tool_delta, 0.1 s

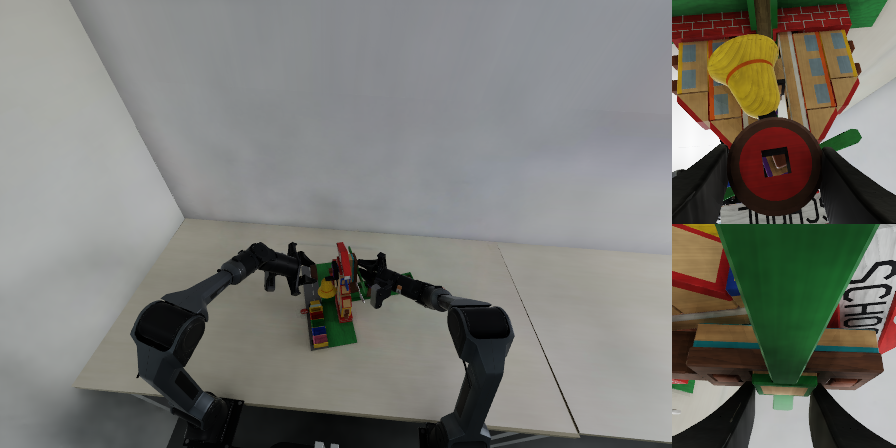R 105 726 504, -80 19 56, -5 -97 26, 30. L -53 712 469, 70 68 22, -15 -16 98, 51. Camera 906, 2 72 69, 100 -3 0

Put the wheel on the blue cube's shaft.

R498500499500499500489 L502509513513502483459
